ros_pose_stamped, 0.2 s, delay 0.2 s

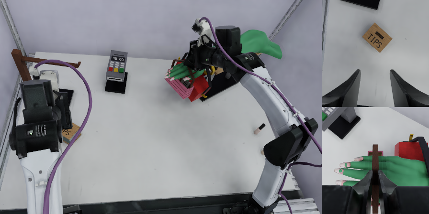R 493 -74 287, 73 44 -51, 52 -86 0, 10. L 272 353 243, 75 10 -65, 14 -99 1, 46. Camera -118 200 859, 56 -21 -80, -11 -98 18
right_pose: {position: {x: 0.4935, y: -0.0744, z: 0.2873}, orientation: {x: -0.838, y: -0.233, z: -0.475, w: 0.132}}
right_gripper: {position: 0.0098}
left_pose: {position: {x: 0.2716, y: 0.3531, z: 0.2425}, orientation: {x: -0.905, y: -0.067, z: -0.418, w: 0.026}}
left_gripper: {position: 0.0461}

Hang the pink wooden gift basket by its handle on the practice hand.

right_pose: {position: {x: 0.5000, y: -0.0908, z: 0.2880}, orientation: {x: -0.840, y: -0.222, z: -0.480, w: 0.125}}
right_gripper: {position: 0.0000}
left_pose: {position: {x: 0.2715, y: 0.3531, z: 0.2423}, orientation: {x: -0.906, y: -0.067, z: -0.417, w: 0.026}}
left_gripper: {position: 0.0459}
